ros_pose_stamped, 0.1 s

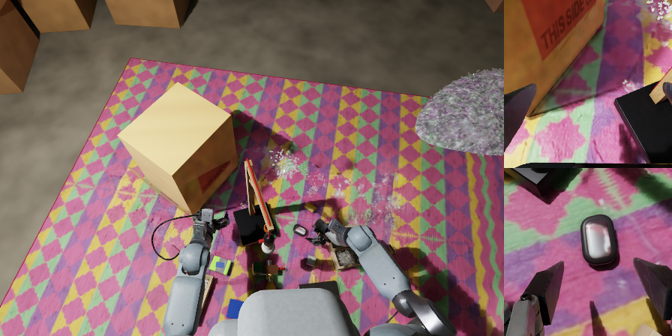R 472 -195 65, 34 48 -81, 82 -57 1, 64. L 535 209 220, 79 -13 -59, -15 -99 3, 101. Camera 42 43 1476, 48 0 -88, -3 -100 -2
right_pose: {position: {x: 0.4718, y: -0.1954, z: 0.0651}, orientation: {x: -0.842, y: -0.441, z: -0.278, w: 0.140}}
right_gripper: {position: 0.0635}
left_pose: {position: {x: 0.5350, y: 0.2095, z: 0.2203}, orientation: {x: 0.891, y: -0.060, z: 0.448, w: 0.045}}
left_gripper: {position: 0.1014}

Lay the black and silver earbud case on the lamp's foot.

right_pose: {position: {x: 0.4783, y: -0.1915, z: 0.0593}, orientation: {x: -0.841, y: -0.446, z: -0.273, w: 0.141}}
right_gripper: {position: 0.0633}
